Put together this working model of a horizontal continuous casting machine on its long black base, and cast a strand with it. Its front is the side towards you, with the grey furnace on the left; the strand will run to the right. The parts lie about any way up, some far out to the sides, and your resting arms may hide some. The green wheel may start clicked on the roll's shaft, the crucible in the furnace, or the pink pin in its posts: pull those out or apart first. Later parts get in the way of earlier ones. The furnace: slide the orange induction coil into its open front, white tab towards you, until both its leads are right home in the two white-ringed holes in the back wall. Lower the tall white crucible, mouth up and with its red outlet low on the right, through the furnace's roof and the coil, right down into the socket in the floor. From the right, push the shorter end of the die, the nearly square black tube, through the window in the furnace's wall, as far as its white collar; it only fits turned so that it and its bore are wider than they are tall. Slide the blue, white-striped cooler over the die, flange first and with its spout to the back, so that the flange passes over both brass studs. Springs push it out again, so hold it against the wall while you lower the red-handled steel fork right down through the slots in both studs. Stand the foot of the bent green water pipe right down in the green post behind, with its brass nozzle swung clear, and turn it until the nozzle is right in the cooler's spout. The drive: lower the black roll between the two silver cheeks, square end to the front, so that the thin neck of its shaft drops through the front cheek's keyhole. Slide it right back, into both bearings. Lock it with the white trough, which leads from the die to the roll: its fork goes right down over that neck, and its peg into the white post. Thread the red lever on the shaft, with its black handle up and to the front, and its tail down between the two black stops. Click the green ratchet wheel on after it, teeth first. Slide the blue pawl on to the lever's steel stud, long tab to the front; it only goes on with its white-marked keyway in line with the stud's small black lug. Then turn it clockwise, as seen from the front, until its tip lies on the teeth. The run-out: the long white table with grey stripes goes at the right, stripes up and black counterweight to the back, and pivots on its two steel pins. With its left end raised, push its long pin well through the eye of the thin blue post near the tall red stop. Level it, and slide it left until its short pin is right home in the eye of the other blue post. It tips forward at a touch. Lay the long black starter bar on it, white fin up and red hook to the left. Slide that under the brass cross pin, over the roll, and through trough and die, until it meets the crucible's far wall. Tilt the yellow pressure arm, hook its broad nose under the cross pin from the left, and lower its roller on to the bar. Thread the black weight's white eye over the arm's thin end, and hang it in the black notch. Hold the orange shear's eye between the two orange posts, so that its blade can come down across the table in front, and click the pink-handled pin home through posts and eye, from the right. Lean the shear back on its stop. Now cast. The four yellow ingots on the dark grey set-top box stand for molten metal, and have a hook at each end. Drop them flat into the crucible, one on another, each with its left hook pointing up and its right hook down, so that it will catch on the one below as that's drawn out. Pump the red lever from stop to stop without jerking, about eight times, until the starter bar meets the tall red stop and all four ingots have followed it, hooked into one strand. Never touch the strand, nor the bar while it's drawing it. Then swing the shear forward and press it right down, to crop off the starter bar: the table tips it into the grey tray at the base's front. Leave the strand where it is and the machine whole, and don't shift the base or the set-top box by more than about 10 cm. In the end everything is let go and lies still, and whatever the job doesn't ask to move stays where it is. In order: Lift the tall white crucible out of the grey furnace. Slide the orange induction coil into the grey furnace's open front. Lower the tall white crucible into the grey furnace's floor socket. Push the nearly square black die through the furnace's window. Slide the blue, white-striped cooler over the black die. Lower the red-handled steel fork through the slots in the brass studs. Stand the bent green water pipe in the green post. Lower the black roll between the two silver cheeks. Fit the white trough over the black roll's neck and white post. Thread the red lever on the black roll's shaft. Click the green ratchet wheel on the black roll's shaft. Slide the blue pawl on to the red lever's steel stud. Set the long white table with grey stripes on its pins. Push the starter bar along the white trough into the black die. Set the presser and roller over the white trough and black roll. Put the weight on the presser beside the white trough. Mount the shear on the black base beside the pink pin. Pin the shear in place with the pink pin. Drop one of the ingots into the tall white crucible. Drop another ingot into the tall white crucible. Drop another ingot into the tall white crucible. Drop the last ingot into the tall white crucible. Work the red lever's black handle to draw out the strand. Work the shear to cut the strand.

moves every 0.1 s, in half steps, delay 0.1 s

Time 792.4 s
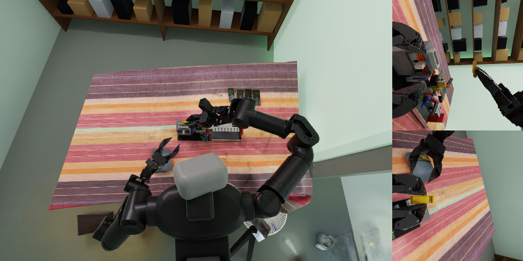C572 R479751343422562509525517595016e601692298 L464778324563505577577504437057e399737202

R492514509505494496490 L484522502494500502500
R493522508506492495490 L482522503492498503500
R492526506506492495490 L481524505492498503500
R490526507505492496490 L481522505494498502500
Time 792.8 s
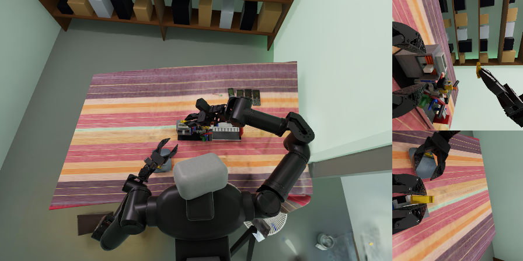C572 R477755344423564508520513597016e598692300 L461783324563510577578502437057e398737203

R492528506504492495490 L480526503492498503500
R493530508505492494490 L478524504492498503500
R494522505505494496490 L484518505494500502500e504502499
R494522505503494498490 L492510503e506504498
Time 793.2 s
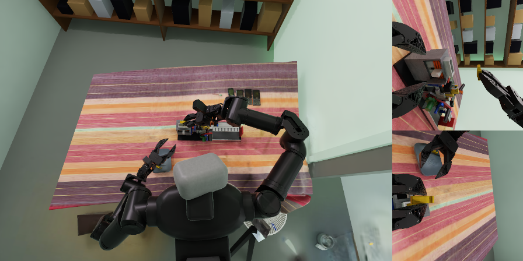C572 R475760346425566506515509598016e594693302 L457787325562514577578500438057e397736203

R494526505504492495490 L495502504
R494530505504492495490
R494526505505492496490
R496526505505494496490
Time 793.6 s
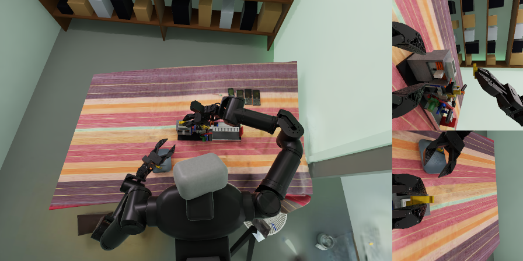C572 R473765347426568504510505599016e591694304 L456788325562515577578499437057e398737203

R497524502505494496490
R497520502502494496490
R497518502502494496490
R498512504
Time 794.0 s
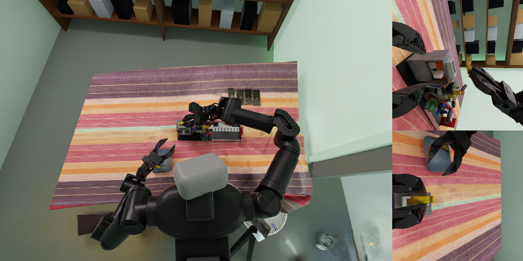C572 R473769348428569502506503600016e588695305 L456788325562515577578499438057e398737203

R500510503
R500512503
R500516500
R499514498502498499490
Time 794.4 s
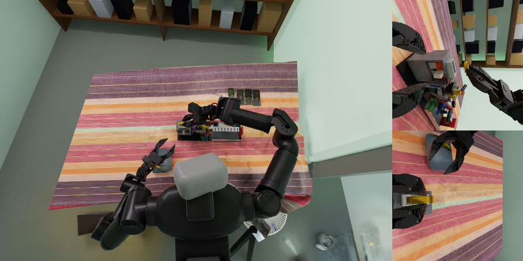C572 R472771348428570502505502600016e587696305 L456788325562515577578499438057e398737203

R500512500
R500510500
R502512499
R499512498
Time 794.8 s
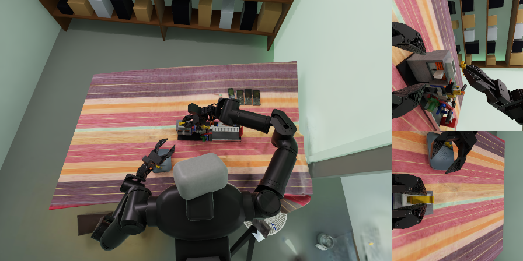C572 R472773348429570502504501600016e587697306 L456788325562515577578500438057e398737203

R500510500
R501510502502498499490
R501510502
R500510500
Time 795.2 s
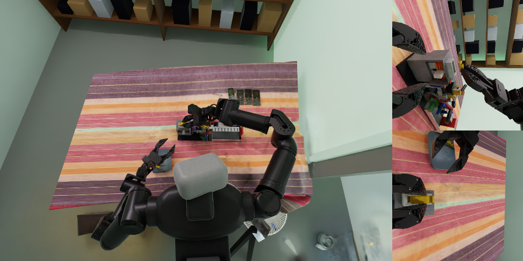C572 R472775349429570502504501600016e586698306 L456788325562515577578500438057e398737203

R500512500
R500512500
R500508497
R502504499
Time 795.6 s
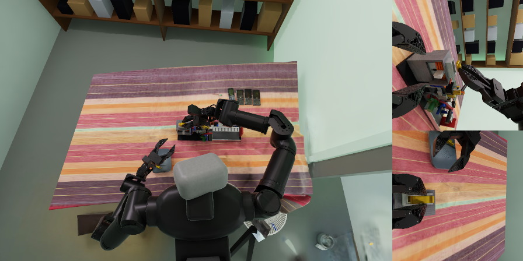C572 R472777349429570502503501600016e585698306 L456788325562515577578500438057e398737203

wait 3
R500504500
R500508500500498500490
R499510498
R500510500
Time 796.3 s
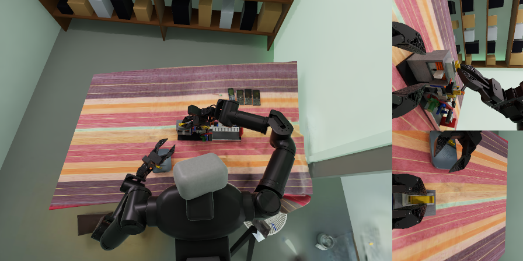C572 R472778349429570502503500600016e585699306 L456788325562515577578500438057e398737203

R500508500
R500508500
R500510497
R500508497
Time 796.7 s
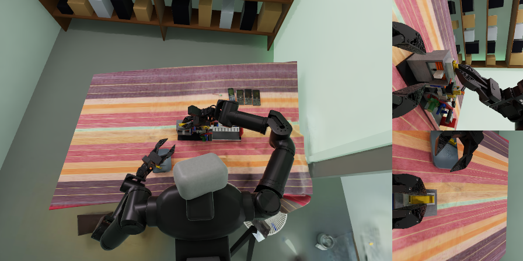C572 R472780349429570501502500600016e585700306 L456788325562515577578500438057e398737203

R500504500
hold
hold
hold
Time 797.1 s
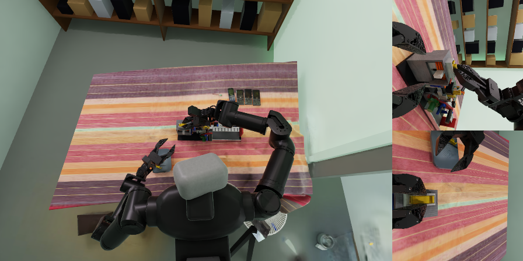C572 R472781349429570501502501600016e584700306 L456788325562515577578500438057e398737203

R500500500498498501514
R500500500498498501508
R500502500500500500506
hold
hold
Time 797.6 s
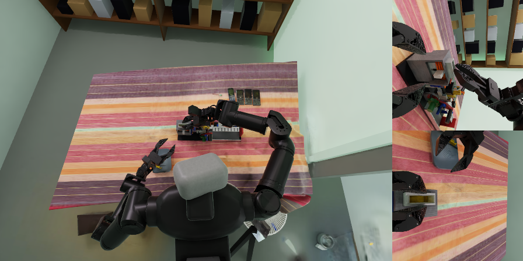C572 R472780349428570500502501600023e584700306 L456788325562515577578500438057e398736203

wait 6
R500496500 L494500489497498502509
R500492500 L489500478494496505509
R501488502 L488498471492498503507
R501484504 L488498471492498503500
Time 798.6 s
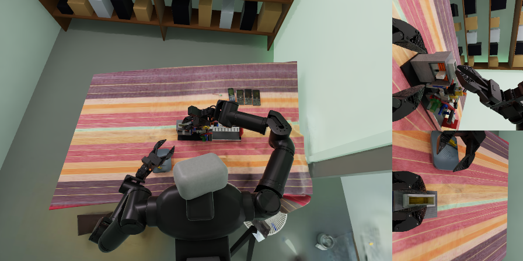C572 R471780348429570500501501600023e584700306 L455788323560519578579499439064e396734201

R502482506 L485500474491496504500
R501482504 L487498472492496503500
R501480504 L488498471492498503500
R499478506 L488500471491498504500
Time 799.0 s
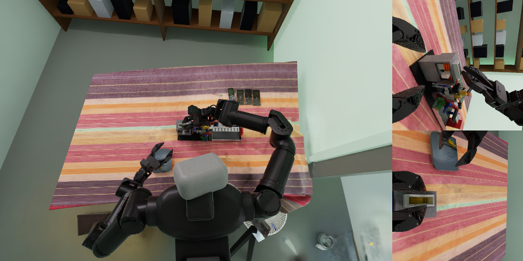C572 R472778348429570500501501600023e585699306 L452789318557525578581498441065e393728197

R499476506 L487498472491498504500
R499478506 L487498472492498503500e496472475
R499478506 L487498472492496503500e499474476
R501478504 L487498472492496503500
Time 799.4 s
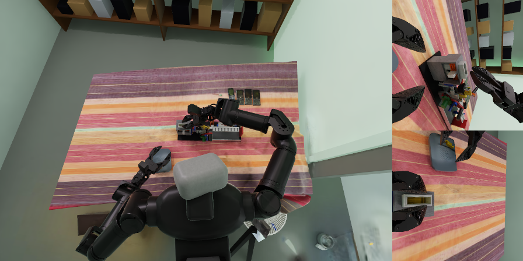C572 R472775348429570500502501600023e585697306 L448789312555531578582498443065e391723193

R500476503 L488498471491498504500
R501484504 L494500482495498504500
R499490506 L495498484497498502500
R501494504 L490498477492498503500
